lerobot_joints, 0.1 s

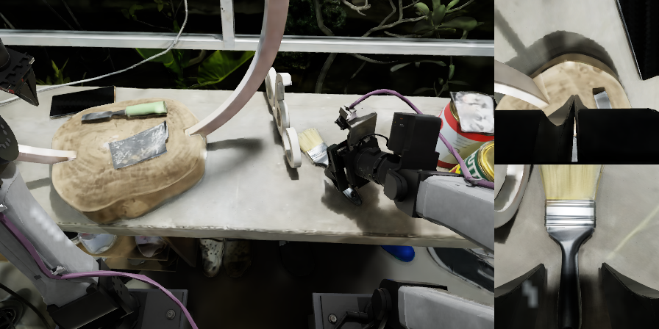R joints -4 76 24 7 -26 -25, 300 -188 35, 66 39 -64, 53 -85 2, 57. L joints 27 120 117 -75 -17 -50, 370 449 161, 6 35 -93, 98 -18 -1, 0. Camera -9 0 586, 49 2 -87, 2 -100 -1
{"right_j1.pos": -3.7, "right_j2.pos": 76.2, "right_j3.pos": 24.0, "right_j4.pos": 6.9, "right_j5.pos": -25.7, "right_j6.pos": -25.4, "right_grip.pos": 65, "left_j1.pos": 27.4, "left_j2.pos": 119.5, "left_j3.pos": 117.0, "left_j4.pos": -74.6, "left_j5.pos": -16.8, "left_j6.pos": -50.1, "left_grip.pos": 0}

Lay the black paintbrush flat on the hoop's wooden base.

{"right_j1.pos": -3.4, "right_j2.pos": 78.4, "right_j3.pos": 23.8, "right_j4.pos": 7.2, "right_j5.pos": -24.6, "right_j6.pos": -24.7, "right_grip.pos": 64, "left_j1.pos": 27.4, "left_j2.pos": 119.5, "left_j3.pos": 117.0, "left_j4.pos": -74.6, "left_j5.pos": -16.8, "left_j6.pos": -50.1, "left_grip.pos": 0}
